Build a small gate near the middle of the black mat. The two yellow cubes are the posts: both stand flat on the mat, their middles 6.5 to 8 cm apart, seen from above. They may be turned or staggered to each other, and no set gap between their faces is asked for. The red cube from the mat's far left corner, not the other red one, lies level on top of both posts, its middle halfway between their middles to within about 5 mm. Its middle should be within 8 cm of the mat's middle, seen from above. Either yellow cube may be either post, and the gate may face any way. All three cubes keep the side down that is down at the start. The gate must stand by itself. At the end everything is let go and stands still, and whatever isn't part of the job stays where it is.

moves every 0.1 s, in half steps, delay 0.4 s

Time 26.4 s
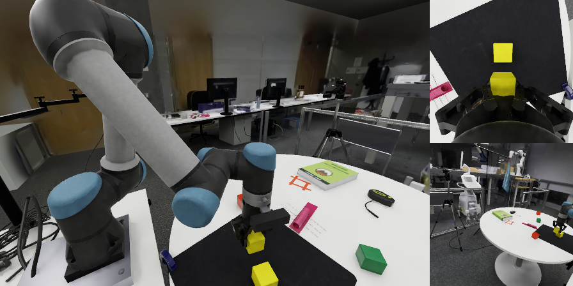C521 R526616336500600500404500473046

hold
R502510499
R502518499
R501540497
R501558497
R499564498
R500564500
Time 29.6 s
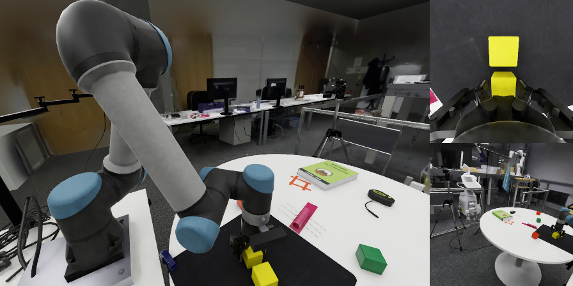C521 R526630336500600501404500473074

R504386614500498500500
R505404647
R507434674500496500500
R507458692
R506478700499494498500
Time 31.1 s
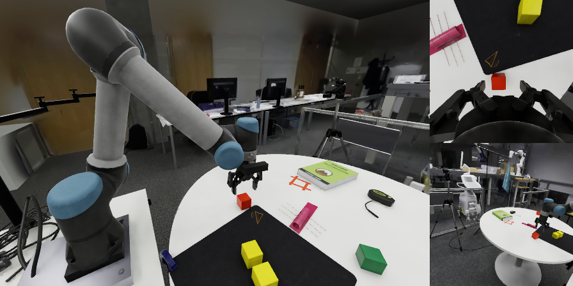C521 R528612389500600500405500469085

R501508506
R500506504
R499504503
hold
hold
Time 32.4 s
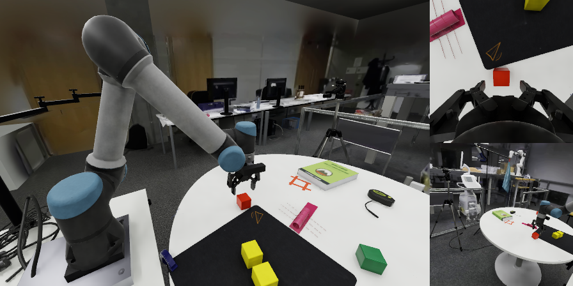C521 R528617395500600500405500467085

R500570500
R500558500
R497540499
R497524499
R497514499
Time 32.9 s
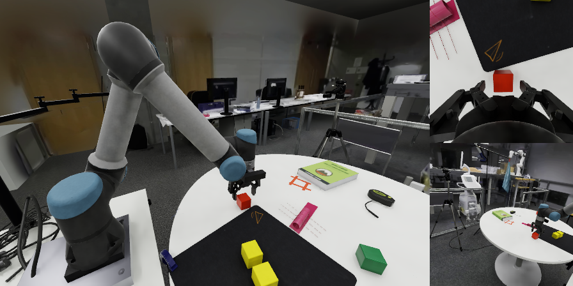C521 R529625395501600500405500468085

R497508499
R497504499
R497502499
hold
hold
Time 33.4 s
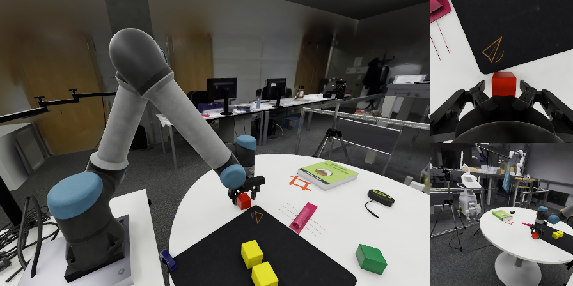C521 R529631395501600500405501468085

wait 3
R500500500500500500460
R500500500500500500460
R500500500500500500460
hold
R500498500500500500460
R500498500500500500460
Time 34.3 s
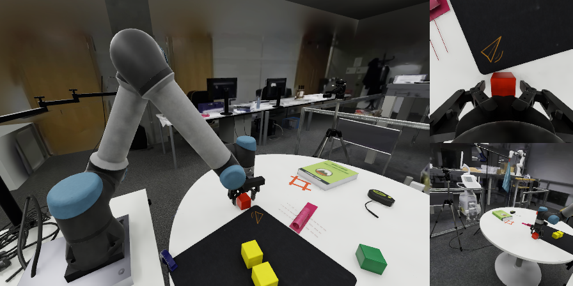C521 R529631395500600500405500468084

R500486500500500500460
R500474500500500500460
R501440493500500500460
R502408486
R504376454
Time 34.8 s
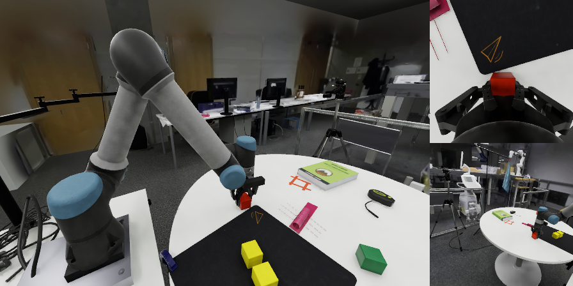C521 R529631395500600500405500468046

R504354422500502500490
R503366378
R503386341499504498490
R502420312
R499450293
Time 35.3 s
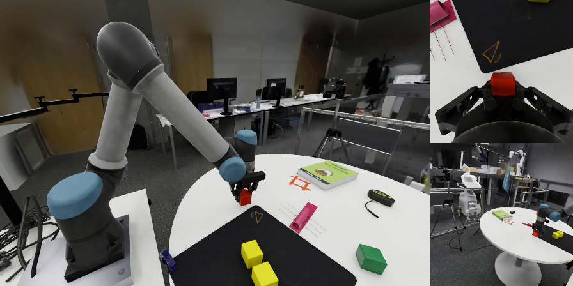C521 R528623393499600500405499468046

R497472284501504497490
R494484278
R495494289
R494502300499504498490
R497510330
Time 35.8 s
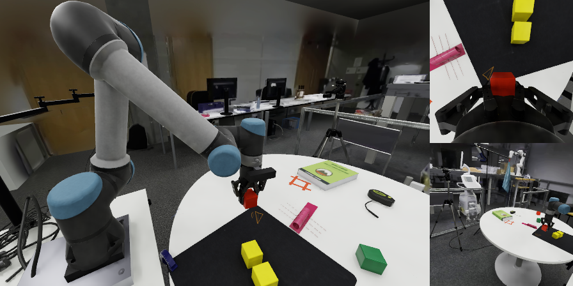C521 R529608369499600500405499470046

R496518355
R498522394499504498490
R500528427
R500522455
R501516475
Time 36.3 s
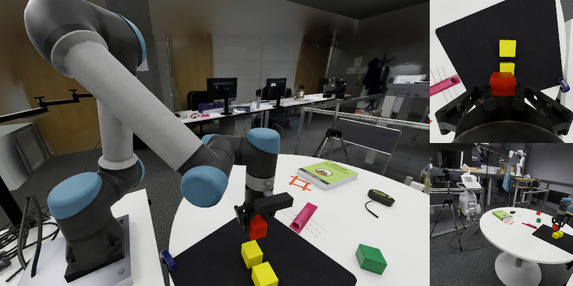C521 R528608339499600500404499471046

R500510487
R501504493
hold
hold
hold
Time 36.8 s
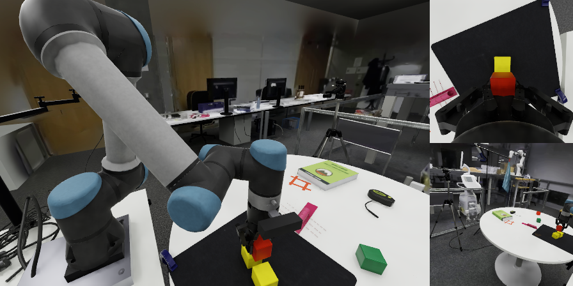C521 R528611328500600500404500473046

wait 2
R501508502
R501520502
R501528502
R501536502
R499534503
R499530503
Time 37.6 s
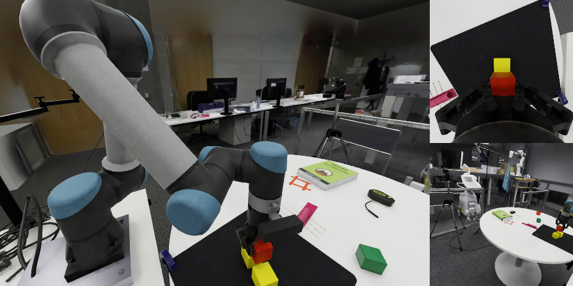C521 R528612327500600500404500473046

R499522503
R499514503
R499508503
R501506502
R501504502
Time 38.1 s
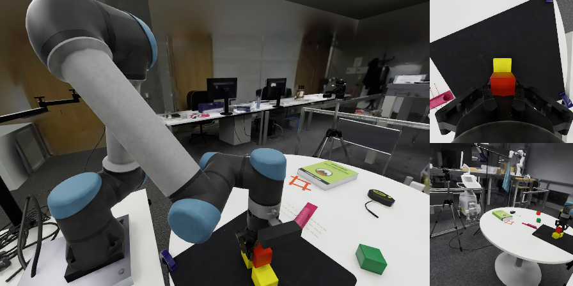C521 R528616327500600500404500473046

hold
R501500502500500500528
R500500500500500500528
R500500500500500500528
R500498500500500500528
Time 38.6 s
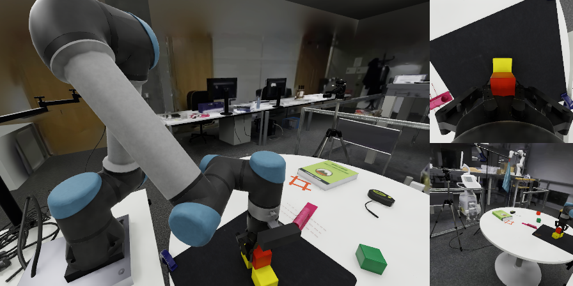C521 R528618327500600500404500473046

R500498500500500500521
R500500500500500500507
hold
hold
R500486500500500500510
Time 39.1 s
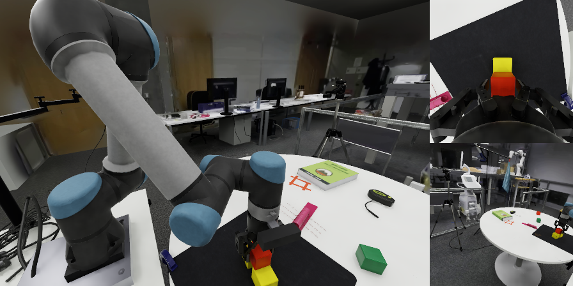C521 R528618327500600500404500473071

R500474500500500500511
R497440508500500500511
R498410514500500500511
R492384537
R487368555
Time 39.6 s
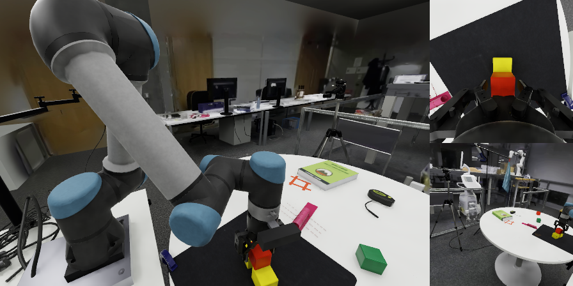C521 R528618328500600500404500473074

R482378569
R480392577
R482418569
R485440556
R492462537
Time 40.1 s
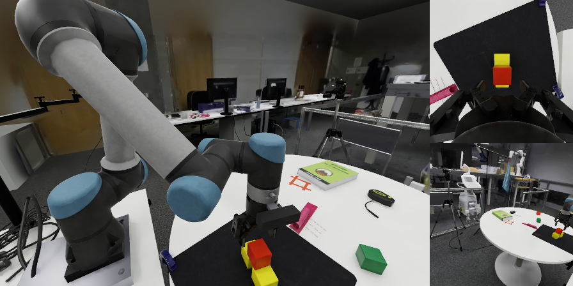C521 R527608330499600500404499473085

R495476522
R499484512
R501490506
R502492504
R503492501
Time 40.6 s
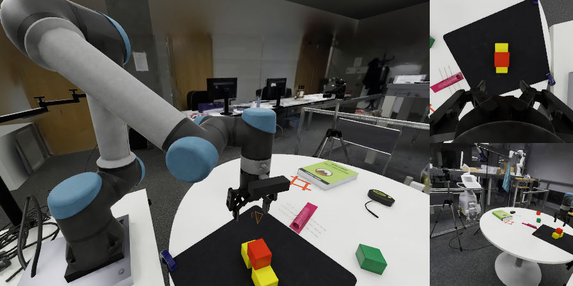C521 R524595341499600500404499473085

R503494501
R502494499
hold
hold
hold
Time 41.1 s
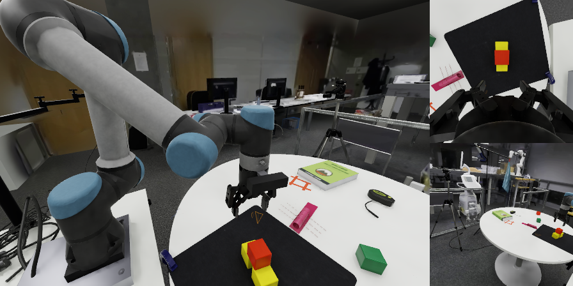C521 R524593342499600500404499473085

hold
hold
hold
hold
hold
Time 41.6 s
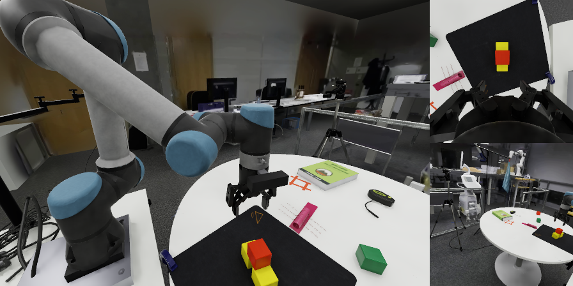C521 R524593342500600500404500473085

hold
hold
hold
hold
hold
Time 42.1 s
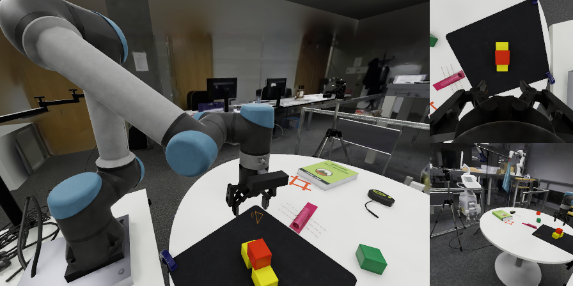C521 R524593342500600500404500473085

hold
hold
hold
hold
hold
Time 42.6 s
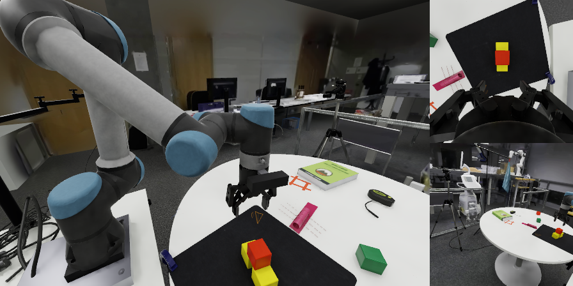C521 R524593342500600500404500473085

done
